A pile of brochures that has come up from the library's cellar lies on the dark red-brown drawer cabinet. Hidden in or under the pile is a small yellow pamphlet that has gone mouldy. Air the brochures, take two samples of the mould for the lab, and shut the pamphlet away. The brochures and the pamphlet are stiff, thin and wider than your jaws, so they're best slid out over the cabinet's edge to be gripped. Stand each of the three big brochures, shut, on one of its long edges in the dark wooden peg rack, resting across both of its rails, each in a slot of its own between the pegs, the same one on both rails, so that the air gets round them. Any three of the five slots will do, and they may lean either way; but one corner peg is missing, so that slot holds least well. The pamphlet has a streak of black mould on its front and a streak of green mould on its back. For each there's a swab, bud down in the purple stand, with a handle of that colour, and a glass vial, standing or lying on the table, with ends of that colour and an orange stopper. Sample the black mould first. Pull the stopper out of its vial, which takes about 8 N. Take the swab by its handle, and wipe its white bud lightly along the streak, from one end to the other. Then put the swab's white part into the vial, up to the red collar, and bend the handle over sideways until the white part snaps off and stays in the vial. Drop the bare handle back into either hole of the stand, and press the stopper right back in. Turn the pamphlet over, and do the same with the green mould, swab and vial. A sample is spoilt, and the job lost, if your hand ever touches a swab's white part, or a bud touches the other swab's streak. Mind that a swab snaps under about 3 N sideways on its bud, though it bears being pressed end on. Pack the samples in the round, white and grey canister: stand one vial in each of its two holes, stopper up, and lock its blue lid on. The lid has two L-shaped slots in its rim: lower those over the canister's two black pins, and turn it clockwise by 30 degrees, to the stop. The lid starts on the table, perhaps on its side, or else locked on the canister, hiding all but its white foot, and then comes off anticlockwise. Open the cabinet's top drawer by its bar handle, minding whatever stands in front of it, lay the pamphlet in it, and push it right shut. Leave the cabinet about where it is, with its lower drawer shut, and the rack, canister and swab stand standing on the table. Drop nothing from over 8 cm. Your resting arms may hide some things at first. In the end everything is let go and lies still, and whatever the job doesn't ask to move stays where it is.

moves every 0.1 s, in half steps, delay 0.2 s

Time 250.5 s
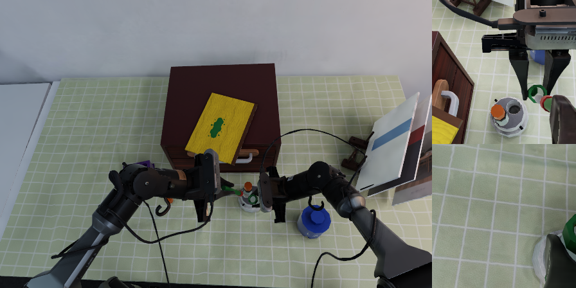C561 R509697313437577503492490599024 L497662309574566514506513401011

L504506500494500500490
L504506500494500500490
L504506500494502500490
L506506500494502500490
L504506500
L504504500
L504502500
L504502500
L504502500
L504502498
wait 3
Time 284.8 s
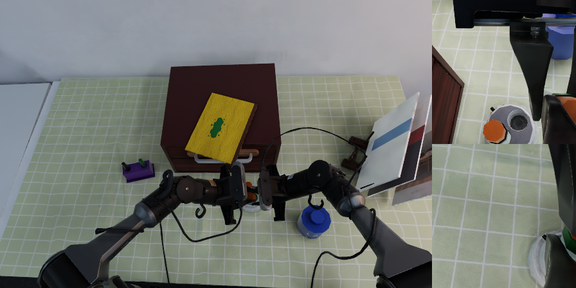C561 R509697314436577504493489599024 L509687314572568514507512401021

R474458499505498514490 L493540484489504511490
R476460499503500512490 L493534484490504509490
R476462499503500512490 L495528486490504509490
R480466499503498510490 L495520488492504506490
R484472497502498508490 L497512490492502504490
R486478497500498508490 L498508492494502502490
R490484495500498506490 L500504492494502502490
R492488494 L500502492
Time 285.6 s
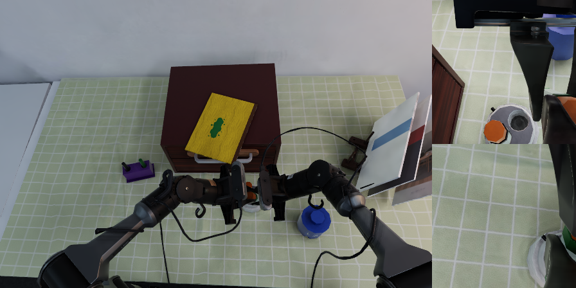C561 R509697314436577504493489599024 L509687314572568514507512401021

R494492494498500504490 L500502492496504502490
R498498492498500500490 L500500494
R500500492 L500500494
R500500492 L500500494
R500504492 L500500494
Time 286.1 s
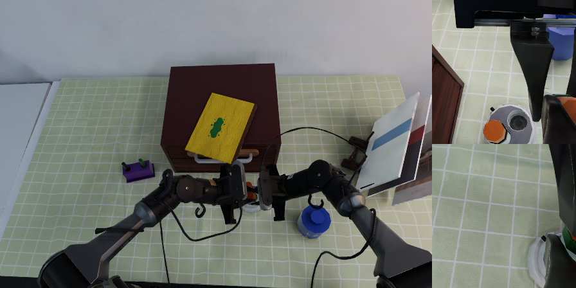C561 R509697314436577504493489599024 L509687314572568513507512401021

R500502494 L500500494
R500502494 L500500494
R500502494 L498498496
R500502494 L498498496
R500502494 L498498496
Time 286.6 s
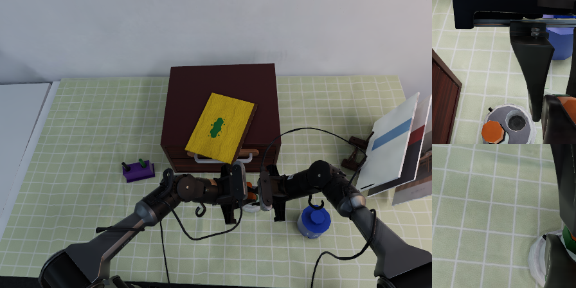C561 R509697314436577504493489599024 L509687314572568512506511401021

R500502496 L498498496
R500502496
R500502496
hold
hold
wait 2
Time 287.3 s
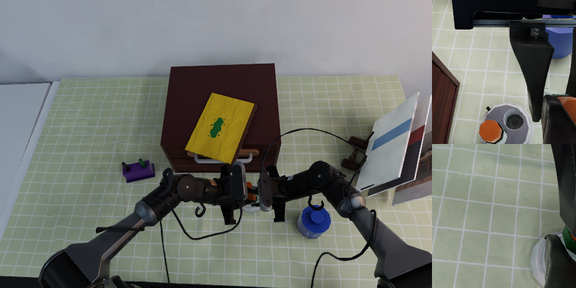C561 R509697314436577503493490599024 L509687313572569511505510401021

hold
L500498500502498498524
L500500500502498498524
L500500500502498498518
hold
hold
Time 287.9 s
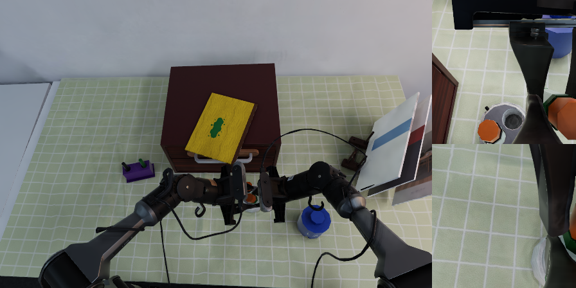C561 R509697313436577503493490599024 L509687313572569511505510401042

hold
hold
hold
hold
L498490500
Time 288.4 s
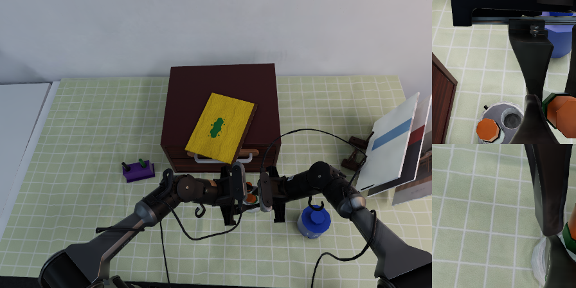C561 R509697313436577503493490599024 L509687313572569511506510401043

L496486498
L486470495
L476456493498500502500
R500500500502502496490 L456456494496492504500
R500502502502504492490 L438464495494482506500
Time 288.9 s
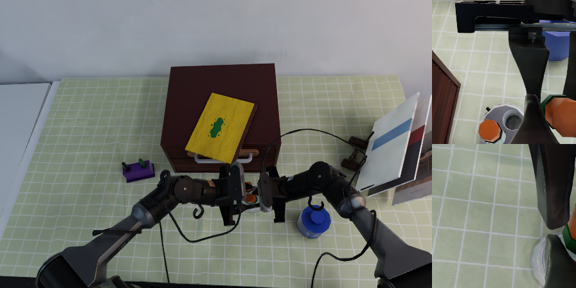C561 R509697313436577503493490599024 L508684312573568512506511401043

R502504506505514486490 L422484500492470508500
R503504510509520481490 L412504501488464509500
R503500512509518483490 L430514500490470509500
R507504512511522483490 L428518500490470507500
R507506512515528481490 L420518500492464506500
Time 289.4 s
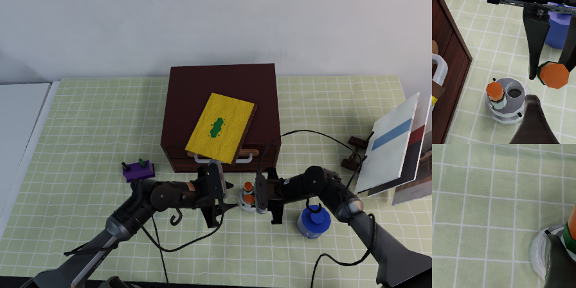C561 R509698313442581508497488599024 L496678311569570520521508403043

R505504512513524485490 L436514504494470506500
R505504516518528491490 L432512506494466504500
R507506516522530493490 L422514508496460504500
R505504514518526495490 L436512508498468502500
R503500518518526501490 L434512508498466502500
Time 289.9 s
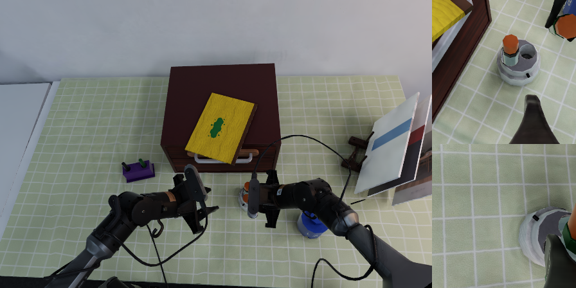C561 R510699314454585524510478597024 L482681310561573531541504409043

R503500518522528505490 L424512508498460500500
R503502520525530513490 L412512507498452500500
R501500522525530519490 L410512507500450500500
R499498524522528527490 L410512507502450498500
R495496522518526535490 L410512507502450498500
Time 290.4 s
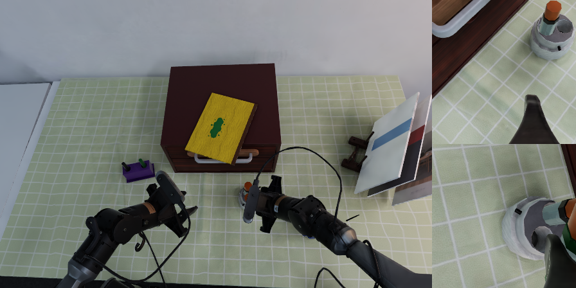C561 R511702316461581543528466590024 L467683310551573545564502423043

R495496522514524541490 L412512507502450498500
R497494522512522543490 L414512507504450498500
R495494520509520546490 L418512507504450496500
R495494518505516546490 L424510506504454496500
R493494512502510534490 L442506505504466498500
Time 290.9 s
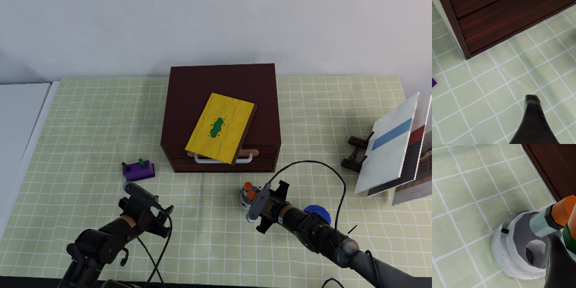C561 R511704319453567558551467579024 L450685310535572560586501449043

R492500508498506530490 L450504505504472500500
R495502510493504526490 L456502504502474500500
R494504508493504526490 L458504504502474500500
R492502506493502522490 L462502504502478500500
R494502506491502525490 L466502504502482500500
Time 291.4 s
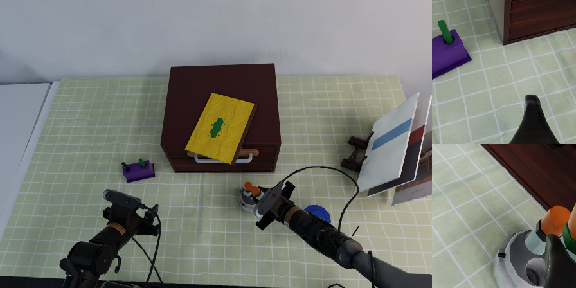C561 R511704321445556562564480575024 L440686309523569568595499469043

R496504506486502529490 L472502506502484500500
R494506504486502529490 L478502503502488500500
R494506502482500531490 L484500505502492500500
R494506504478498533490 L488500505502494502500
R494506502474498536490 L492498504
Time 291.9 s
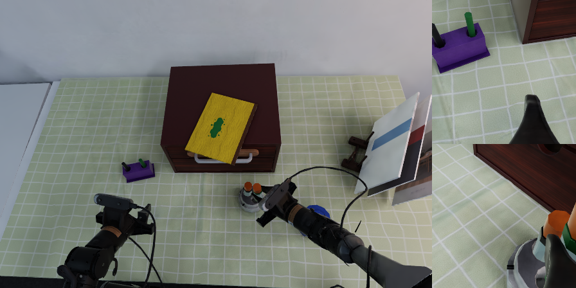C561 R511704323438551560568497573024 L435686309516568571598499479043

R492506500472496536490 L494498504
R492502500477496527490 L494498504
R492500500483496521490 L494498504
R492496502493496512490 L494498504
R492494504496498508490 L494498504
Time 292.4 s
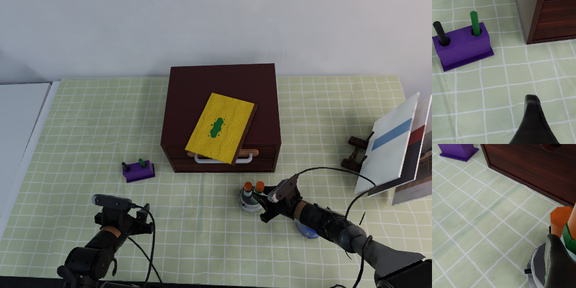C561 R512706323429547552567523571024 L434687309515568572598498481043

R492494504 L494498504
R494494504 L494498504
R494496504 L494498504
R494496504 L494498502
R494494504 L494498502
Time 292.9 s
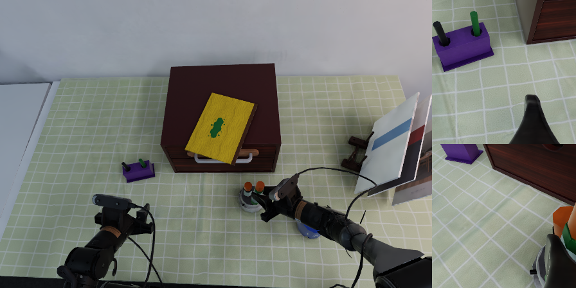C561 R511706323427546551566527570024 L434686309515568572598498481043

R494494504 L494498504
R494494504 L494500504
R494494504 L494500504
R494494504 L494500504
R494496504 L494498504
R498498502 L494500504
L494498504
L494498504
L494500504
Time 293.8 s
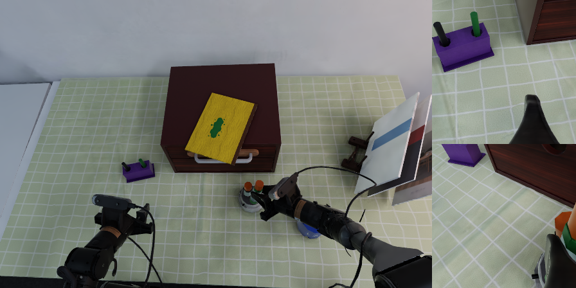C561 R511705324426545551565528571024 L434686309515568572598498481043

L494500504
L494498504
L494498504
L494498504
L494500504
L494500502
L494500504
L494498504
L494498504
R500504502 L494500504
R500508504502502500490 L494498504
R502516506502504502490 L494498504
R505522510504506504490 L494500504
R506528506504504504490 L494500504
R506528502 L494498504
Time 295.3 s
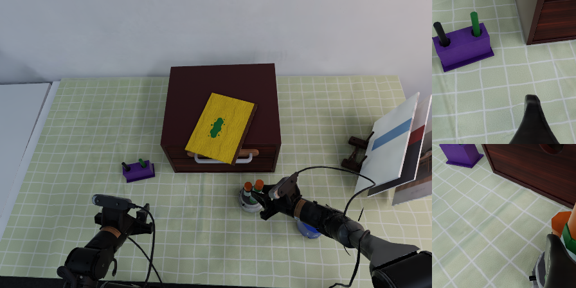C561 R511707325426544551566528570024 L434686309515568572598498481043

R506524498 L494498502
R506520496 L494500504
R506516494 L494500504
R504512494498500496490 L494498504
R506510496 L494500504
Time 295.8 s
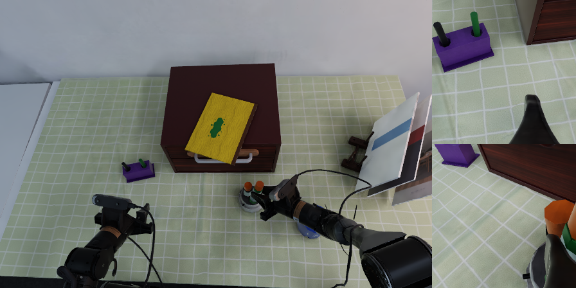C561 R511711325426541553566529570024 L434686309515568572598498481043

R506510498 L494500504
R508512502 L494498504
R510512503 L494500502
R510512505 L494500504
R510512505500502498490 L494498504
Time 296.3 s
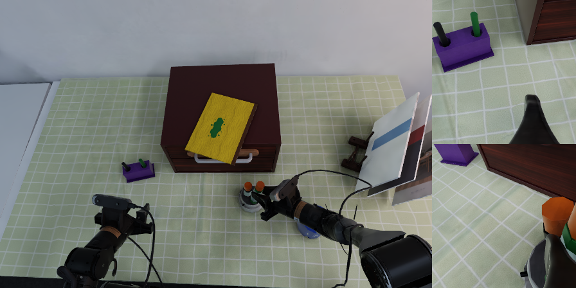C561 R512712326426542553566528570024 L434686309515568572598498481043

R510510505 L494498504
R508510506 L494500504
R508506506 L494498504
R506506504 L494498504
R504504502506500494490 L494498504
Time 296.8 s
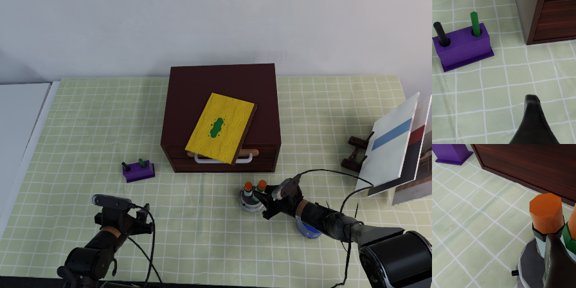C561 R513713327426542553566529569024 L434686309515568572598498481043

R500504498509500489490 L494500504
R496506496513500485490 L494500504
R496510492515502483490 L496498502
R495510488517502481490 L496500502
R495510486519502479490 L496500502
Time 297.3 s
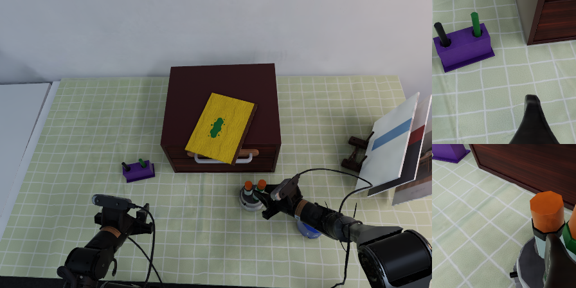C561 R513713328428542555567523571024 L434686309515568572598499481043

R493508486519500481490 L496498502
R495506486519500481490 L496500502
R497504488513500485490 L496500502
R497504490509500489490
R499504490506500494490
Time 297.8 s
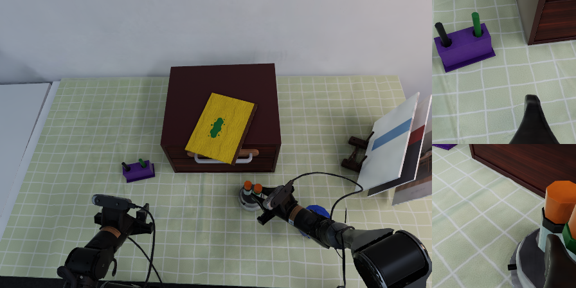C561 R511715326433543560569506572024 L434686309515568572598499481043

R502502492
R502502492
R502502492
R502502492
R502500492
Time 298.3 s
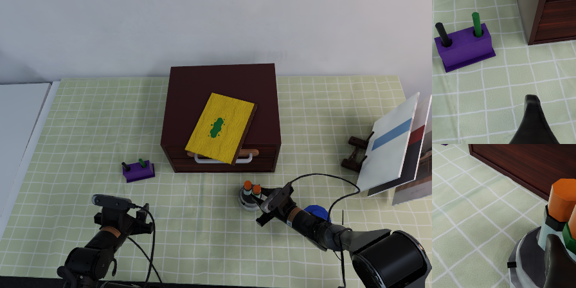C561 R511715326434543562569501572024 L433686309514568572598499481043

R502502492
R502502492
R502502492
R502502492
R502500492
R502500494
R500498496
R500498496
hold
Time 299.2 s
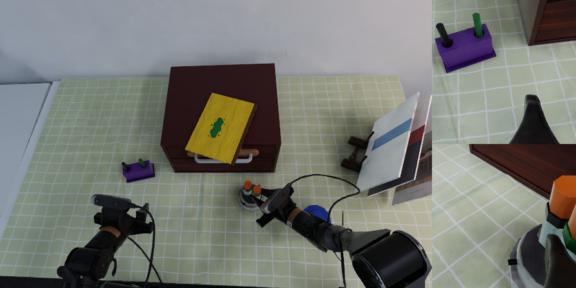C561 R511716325434543562569501573024 L433686309514568572598499481043

hold
hold
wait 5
R500506500 L504500504502504502492
R500508500498496498490 L508498506504508504492
R498514502498492498490 L517498511513516511500
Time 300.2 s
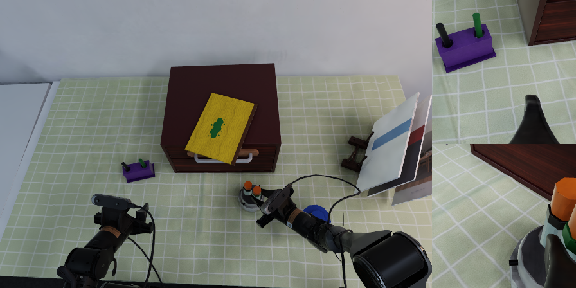C561 R511715325434543562569501573024 L433686310514568572598499481042

R496520502498490498490 L523500515517524515500
R496518504498492498490 L529502518523530521500
R496510506498494500490 L533500520525532523500
R496504506498496502521 L537500522527534523500
R496502506498498502521 L537498522527534525500
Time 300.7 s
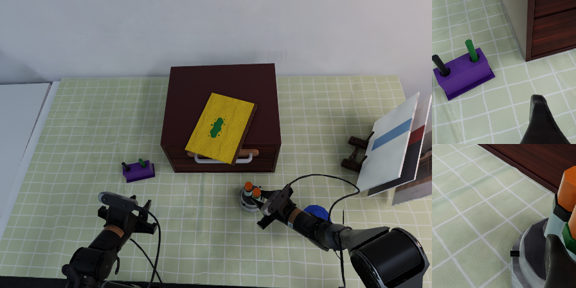C561 R511718324432545559565499576024 L437685313518561577594511469036

R496502506500500502516 L537498522528534527500
R498502508 L541498522527532525500
R504500502 L541498522527530525500
R510496497 L541498524530530526500
R523488485 L541498524530530528500
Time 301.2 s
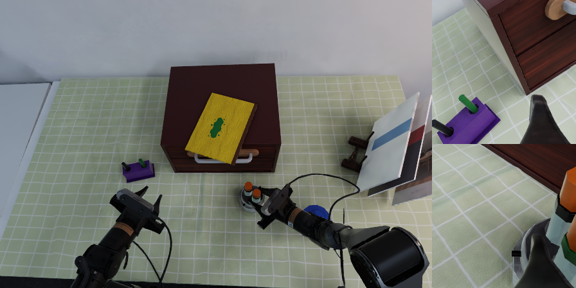C561 R511718324432545558564500577043 L444684318527549583581535453036

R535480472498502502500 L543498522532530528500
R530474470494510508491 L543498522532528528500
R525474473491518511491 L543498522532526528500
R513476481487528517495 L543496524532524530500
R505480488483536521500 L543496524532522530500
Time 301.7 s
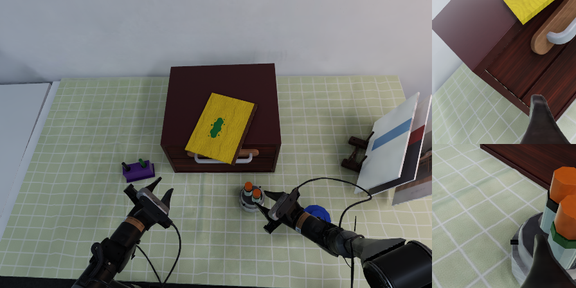C561 R515713320432543560566501575037 L452684323536537586561561449036

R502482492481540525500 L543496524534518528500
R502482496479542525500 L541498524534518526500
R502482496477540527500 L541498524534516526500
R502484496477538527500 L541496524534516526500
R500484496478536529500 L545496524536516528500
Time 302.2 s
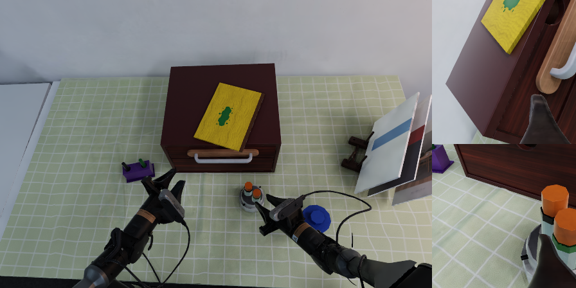C561 R515708317442540571581519556035 L461683329542525587537583458036

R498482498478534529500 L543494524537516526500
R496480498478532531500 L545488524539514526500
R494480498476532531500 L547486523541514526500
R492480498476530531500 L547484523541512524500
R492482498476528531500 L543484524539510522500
